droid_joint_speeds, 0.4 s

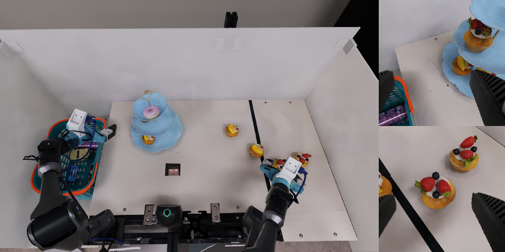R joints -37 42 -14 -1 16 2, 194 -428 103, 61 -45 -65, -59 -81 0, 93. L joints 30 75 -51 -64 50 91, 367 313 208, 77 -33 -54, -40 -92 -1, 92. Camera -93 -30 935, 52 -1 -85, -2 -100 1

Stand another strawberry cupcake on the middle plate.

[-0.01, 0.88, 0.21, 0.00, -1.12, -0.01, 0.00, 0.00, 0.00, 0.00, 0.00, 0.00, 0.00, 0.02]
